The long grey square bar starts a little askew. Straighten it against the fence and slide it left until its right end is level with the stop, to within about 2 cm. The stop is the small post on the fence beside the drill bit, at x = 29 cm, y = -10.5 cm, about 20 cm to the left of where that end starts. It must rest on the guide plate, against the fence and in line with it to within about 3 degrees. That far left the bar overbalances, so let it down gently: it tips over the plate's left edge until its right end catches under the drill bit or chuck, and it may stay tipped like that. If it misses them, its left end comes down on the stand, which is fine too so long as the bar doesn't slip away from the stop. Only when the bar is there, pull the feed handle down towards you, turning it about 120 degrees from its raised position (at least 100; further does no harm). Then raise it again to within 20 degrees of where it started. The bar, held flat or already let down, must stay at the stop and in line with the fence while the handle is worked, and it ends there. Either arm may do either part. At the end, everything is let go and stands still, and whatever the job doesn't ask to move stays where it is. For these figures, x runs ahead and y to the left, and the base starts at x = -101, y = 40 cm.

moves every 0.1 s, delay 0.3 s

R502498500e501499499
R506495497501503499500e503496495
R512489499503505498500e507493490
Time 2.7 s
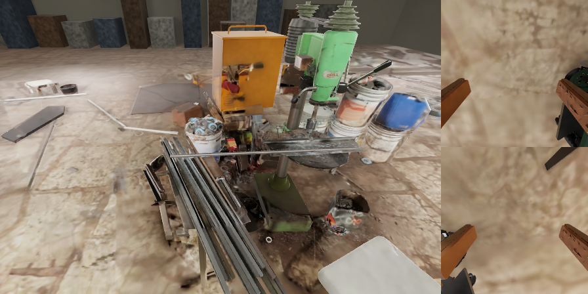C534 R607733231502599512600498495072e611618158 L395730213500599514600500500072e389611142

R517481499504507497500e511490487
R521474501505509497500e513487483
R523468502507509497500e516483481
R525461504509511497500e519479478
R526454504510512497500e521476477
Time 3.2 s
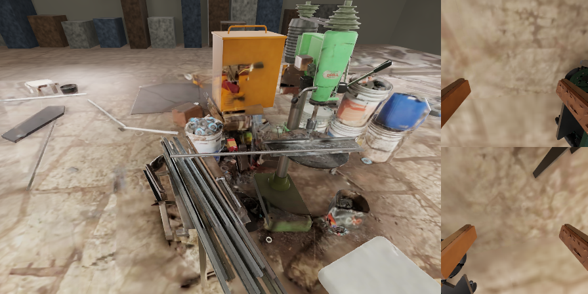C534 R614725234507598518599496486072e614615154 L395730213500599514600500500072e389611142

R524448506511512498500e522473477
R520443507512512500500e523470478
R515437511514512501500e524468479
R510434510514511503500e524465480
R506432511514510505500e524464483
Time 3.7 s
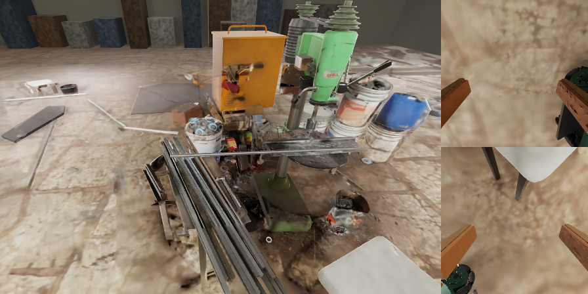C534 R628699240517592535593497463072e625603143 L395730213500599514600500500072e389611142

R502430513515510506500e523463486
R498431512514510508500e523463488
R494432511513509509500e522464491
R491433511513507510500e521464493
R490439510512506511500e518466496
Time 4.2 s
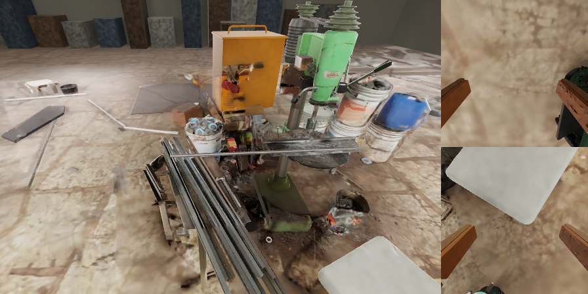C534 R632661248520580557582518446072e638585135 L395730213500599514600500500072e389611142

R489443509510506511500e516471498
R489450508508505511500e515475500
R490458506507504510500e513478501
R492467505505504508500e510482501
R494477503503503506500e507488502
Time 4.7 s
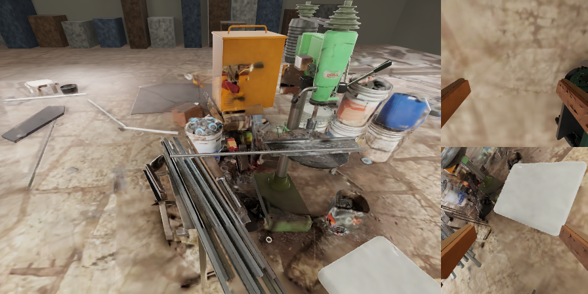C534 R627626255514568572569546444072e648569132 L395730213500599514600500500072e389611142

R496488501502501504500e503491500
R498498499e500495499
R500502498
R500503498
R500503498
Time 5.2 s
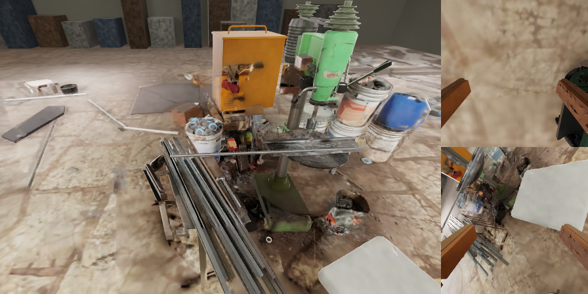C534 R624611258509562578560558446072e652562133 L395730213500599514600500500072e389611142

R500502498
R500502498
R500503498
R499503498
R499502498
R500502498
R500503498
R500503498
R500503498
R499503498
R499502498 L499500501e498500500
R500502498 L496499505502501499500e492499501
R500503498 L491497511504502499500e484498501
R500503498 L487495516506503499500e476497503
R500502499 L484493522508505497500e468496505
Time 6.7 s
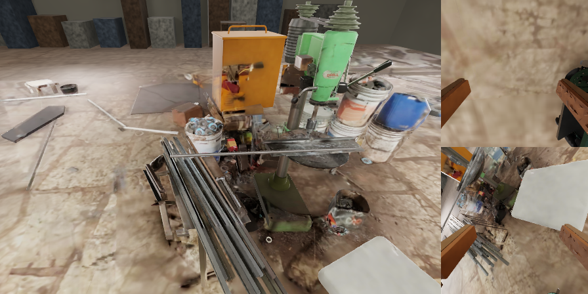C534 R624611258509562578561558446072e652561132 L394730214501599514600499499072e387611143

R499502499 L481490527509506497500e462494508
R499503498 L480485532510507497500e456492511
R500503498 L479481535511508496500e451489515
R500503498 L480477538512508494500e447485519
R500502498 L482472541512509494500e445482524
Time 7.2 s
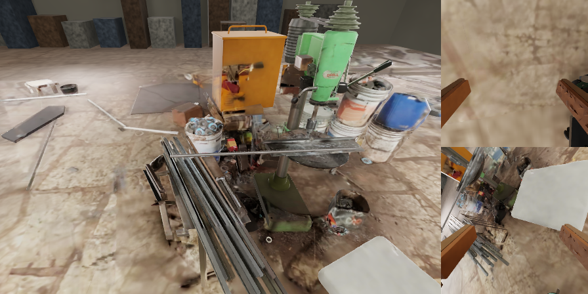C534 R624611258509562578560558446072e652561133 L387726226507596528599495491072e372608146

R500502498 L484466543512510493500e444478529
R500503498 L487461544512511492500e444473534
R499503498 L490456544512511492500e445468540
R499502498 L493452544511511492500e448464545
R500502498 L498447543510511490500e453460550
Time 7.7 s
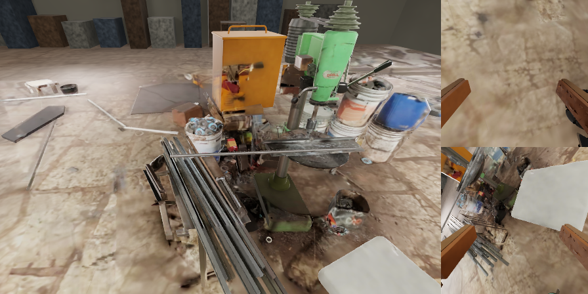C534 R624611258509562578561558446072e652561133 L378710248526584547595486473072e343599158

R500503498 L503445540510511490500e459457554
R500503498 L507442540509511490500e464454559
R500503498 L511436541509511489500e470449564
R500502498 L513439536508511490500e480450563
R499502498 L516441533506510490500e488450563
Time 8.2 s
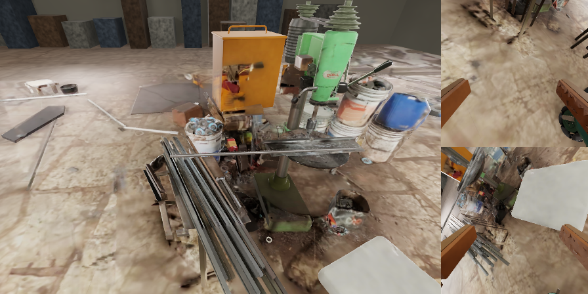C534 R624611258509562578561558446072e652561133 L378682272551565556584476452072e319579183

R499503498 L519442531505509490500e496450562
R500503499 L521444528504508491500e504452560
R500502498 L522446526504508491500e511452560
R500502498 L523448526504507492500e517455556
R500503498 L525454521503507493500e522459552
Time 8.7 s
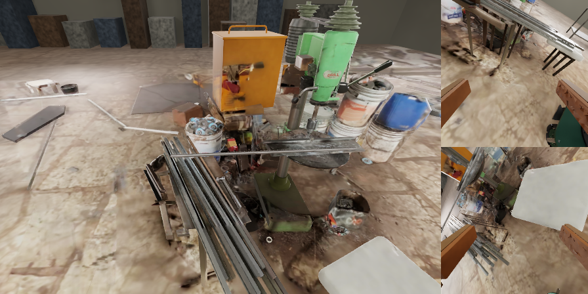C534 R624611258509562578561558446072e652561132 L387648292572544553568467435072e311553216

R500503498 L525457519503506493500e525463546
R500503498 L525461517502505494500e527466542
R500503498 L523465514502504495500e528470536
R499502498 L521470512502504496500e527474531
R499502498 L519475510501504497500e526479526
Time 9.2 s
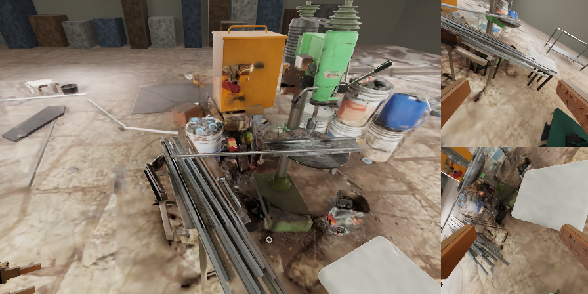C534 R624611258509562578561558446072e652561133 L399620305584527547554462425072e320531244

R500503498 L516479508501503497500e523483522
R500503498 L513484506501502497500e519488517
R500503498 L510489504e514492512
R500502498 L506495502e508495506
R500502498 L502499500e503499503
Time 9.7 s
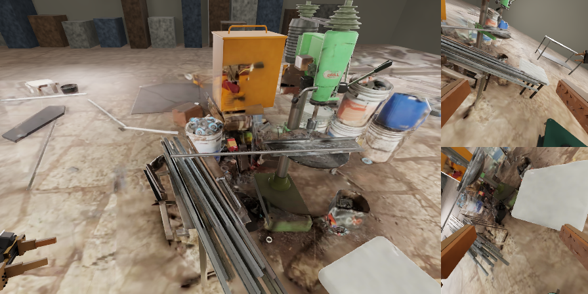C534 R624611258509562578561558446072e652561133 L409605311588519543547460421072e333519258

R499503498
R500503498
R500503498
R500503498
R500502498
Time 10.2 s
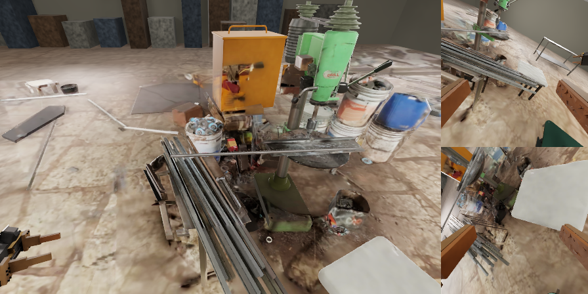C534 R624611258509562578561558446072e652561133 L411603312589518542546459421072e337516261

R500502498
R499503498
R499503498
R500503498
R500503498
R500502498
R500502498
R500503498
R500503498 B505501499
R499503498 B510502497
R499503498 B514502496
R500503498 B518503495
R500502498 B519504494
R500502498 B519504494
R500503498 B519504494
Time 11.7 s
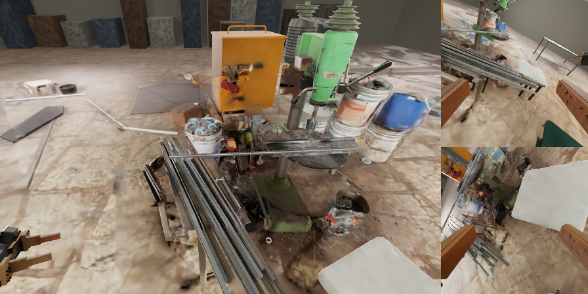C534 R624611258509562578560558446072e652561133 L411603312589518542546459421072e337516261

R500503498 B519504494
R500503498 B519504494
R499502498 B519505494
R499502498 B519505494
R500503498 B519505494
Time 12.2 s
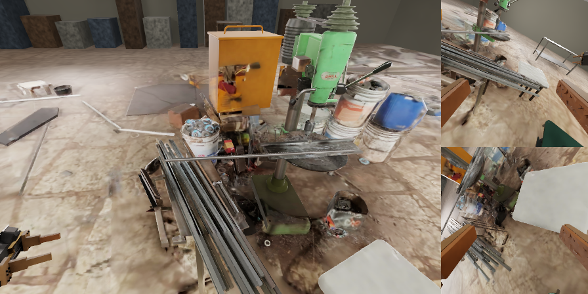C534 R628611256510562578560558446072e655561131 L415603311589518542546459421072e340516261

R500503498 B519504494
R500503498 B519504495
R500503498 B520504495
R500502498 B520504494
R500502498 B520505494
